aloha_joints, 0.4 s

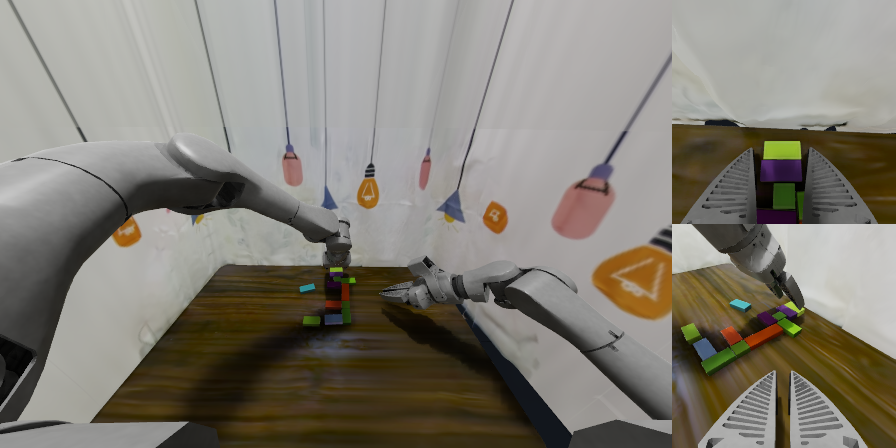R joints -79 -49 3 -128 29 -54 35, 363 -149 69, 51 57 -64, 75 -66 0, 15. L joints -33 12 133 -87 -157 -5 46, 532 20 46, 57 1 -82, 3 -100 1, 66. Base. Camera -122 25 585, 89 0 -45, 0 -100 1
[-0.569, 0.204, 2.319, -1.512, -2.746, -0.092, 0.794, 0.55, -1.370, -0.857, 0.053, -2.238, 0.514, -0.946, 0.615, 0.12, 0.000, 0.000, 0.000]

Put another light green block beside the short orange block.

[-0.555, 0.192, 2.316, -1.463, -2.746, -0.065, 0.793, 0.57, -1.370, -0.857, 0.053, -2.238, 0.514, -0.946, 0.615, 0.14, 0.000, 0.000, 0.000]
